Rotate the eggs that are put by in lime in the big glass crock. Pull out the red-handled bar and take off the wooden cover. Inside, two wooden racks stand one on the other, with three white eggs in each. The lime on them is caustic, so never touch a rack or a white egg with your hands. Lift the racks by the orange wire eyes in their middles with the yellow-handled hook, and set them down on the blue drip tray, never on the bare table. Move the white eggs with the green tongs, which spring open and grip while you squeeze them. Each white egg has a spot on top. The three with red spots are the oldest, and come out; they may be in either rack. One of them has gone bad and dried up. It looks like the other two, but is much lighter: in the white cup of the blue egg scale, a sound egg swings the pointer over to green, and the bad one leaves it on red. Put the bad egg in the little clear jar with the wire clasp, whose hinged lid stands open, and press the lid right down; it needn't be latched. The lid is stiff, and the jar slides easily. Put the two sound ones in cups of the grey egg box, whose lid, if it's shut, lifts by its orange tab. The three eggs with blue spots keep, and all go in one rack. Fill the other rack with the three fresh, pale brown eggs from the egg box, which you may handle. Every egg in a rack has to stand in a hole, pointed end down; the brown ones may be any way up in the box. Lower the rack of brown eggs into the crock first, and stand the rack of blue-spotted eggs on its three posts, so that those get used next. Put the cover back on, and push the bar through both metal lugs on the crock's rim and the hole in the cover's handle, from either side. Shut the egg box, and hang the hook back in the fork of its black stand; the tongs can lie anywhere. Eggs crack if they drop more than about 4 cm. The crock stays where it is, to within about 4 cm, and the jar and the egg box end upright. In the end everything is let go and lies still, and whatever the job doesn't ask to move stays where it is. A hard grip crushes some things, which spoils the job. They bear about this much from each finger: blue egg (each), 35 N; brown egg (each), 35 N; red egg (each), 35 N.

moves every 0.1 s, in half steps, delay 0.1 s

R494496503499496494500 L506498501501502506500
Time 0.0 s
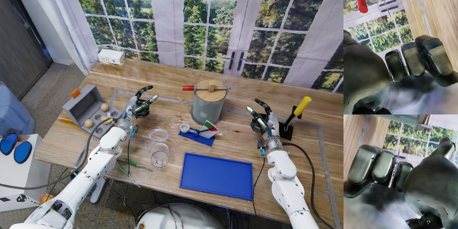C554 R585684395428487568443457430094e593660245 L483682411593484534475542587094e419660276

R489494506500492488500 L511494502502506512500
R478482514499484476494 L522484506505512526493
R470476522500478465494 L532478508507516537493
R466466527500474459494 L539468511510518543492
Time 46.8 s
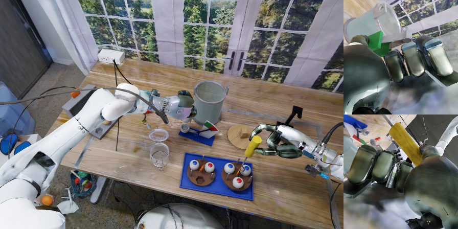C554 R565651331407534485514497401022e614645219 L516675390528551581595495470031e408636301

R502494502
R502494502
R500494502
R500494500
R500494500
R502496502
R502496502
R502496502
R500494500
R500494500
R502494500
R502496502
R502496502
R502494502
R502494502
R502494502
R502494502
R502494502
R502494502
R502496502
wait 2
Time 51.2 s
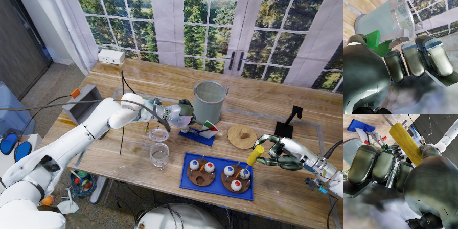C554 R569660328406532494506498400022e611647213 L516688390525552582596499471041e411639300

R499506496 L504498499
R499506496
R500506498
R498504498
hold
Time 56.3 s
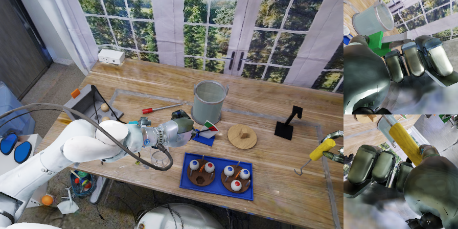C554 R615647326409533525472498404022e615639204 L509657354510549587600494492031e395639281

L400580497496484501490
L424568498494488501490
L446552496494492501490
L475522497
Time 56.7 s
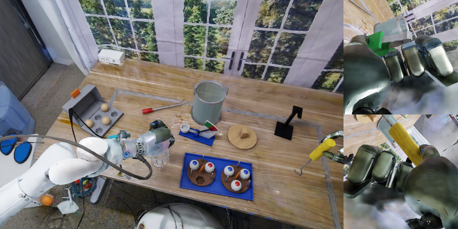C554 R615647326409533525472498404022e615639204 L489670354501550587600495502031e385635260

L491512496
L500504498
hold
hold
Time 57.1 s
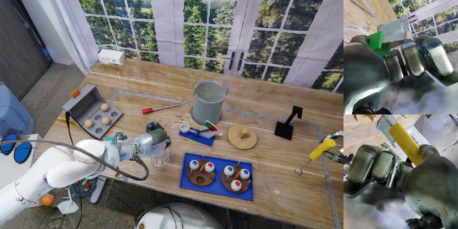C554 R615647326409533525472498404022e615639204 L487672354500550586600495503031e384634257

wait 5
L504512499
L506526499
L506544497
L504552497
L503560493
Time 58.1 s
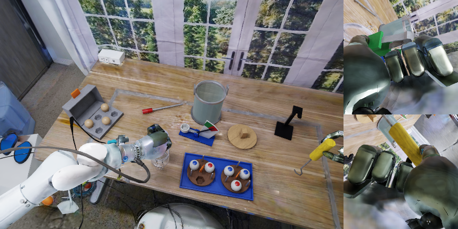C554 R615647326409533525472498404022e615639204 L488677354500549587600495503031e385636256

L502560491
L501556494
L501550494
L501536496
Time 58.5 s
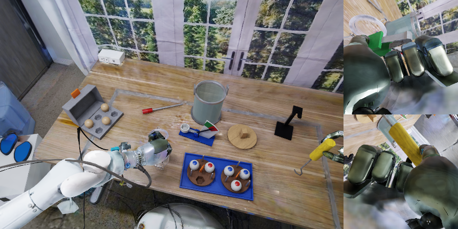C554 R615647326409533525472498404022e615639204 L488688354500550587600495503031e386638254

L503524495
L502512498500500498514
L502504500500500498510
L500502500500500500507
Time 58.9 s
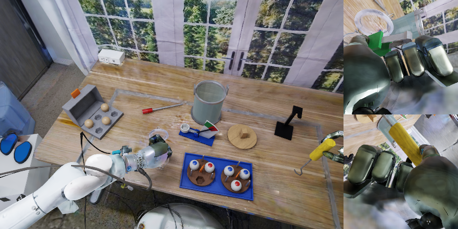C554 R615647326409533525472498404022e615639204 L488692353500550587600494503034e387639253

hold
hold
hold
L498488500
L496474501
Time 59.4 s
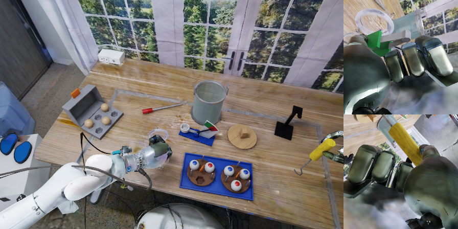C554 R615647326409533525472498404022e615639204 L488692353500550586600494503036e387639253

L496436503
L498408502
L515400503504506501500
L531410500504510501500
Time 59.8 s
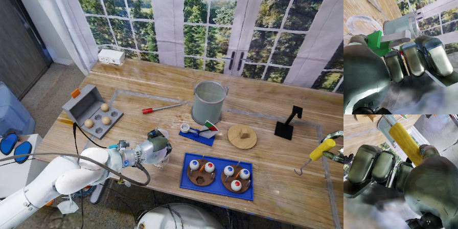C554 R615647326409533525472498404022e615639204 L488681352501552585600494503036e385636256

L574444492504524501500
L613474483506538501500e520496596
L631494473502542500500e538512603
L629498473500542502500
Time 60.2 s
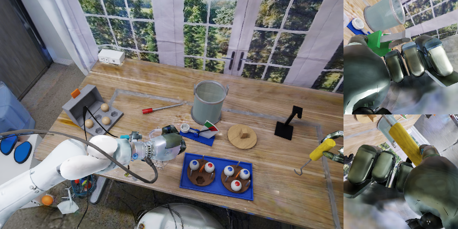C554 R615647326409533525472498404022e615639204 L501672350514551585599494487036e387635267

L634494475500542500505
L634492475502542500505
L614508476502538500500
L594524480500534500500
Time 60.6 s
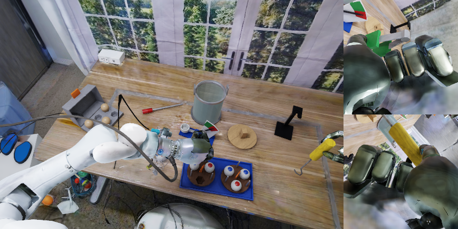C554 R615647326409533525472498404022e615639204 L530672344541550576590495456040e401642287

L551538488498522500500
L516540497498510500500
L498528500
L498512500
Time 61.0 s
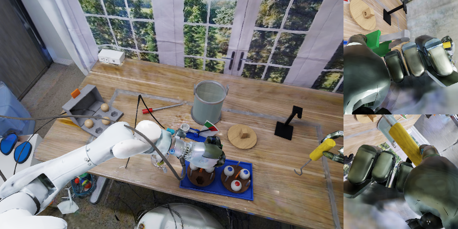C554 R615647326409533525472498404022e615639204 L540678342551550570583494444040e408644293

hold
hold
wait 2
L496512501500500498500
L496522501499500496500
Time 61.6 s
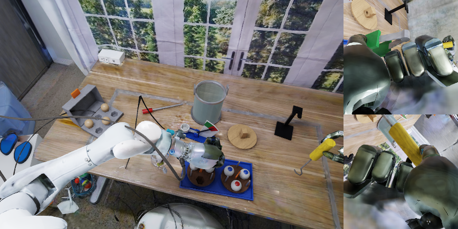C554 R615647326409533525472498404022e615639204 L540679342551550570583494444040e408644292

L493544495
L495552493498500498500
L496548491
L496544491
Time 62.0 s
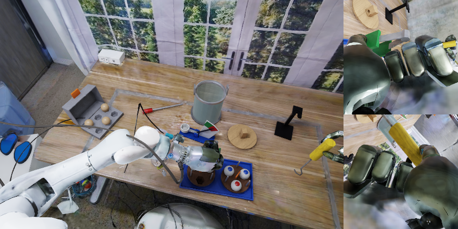C554 R615647326409533525472498404022e615639204 L539686342552549570582492444040e407645290

L500532492
L500526492
L503512493498500500460
L501506496498500500460
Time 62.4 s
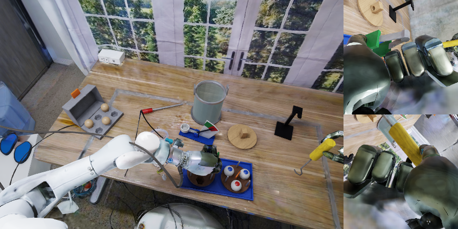C554 R615647326409533525472498404022e615639204 L539692341552549570583492444036e407647288

L502500498500500500472
L500500498500500500472
L500490498500500500472
L500480498
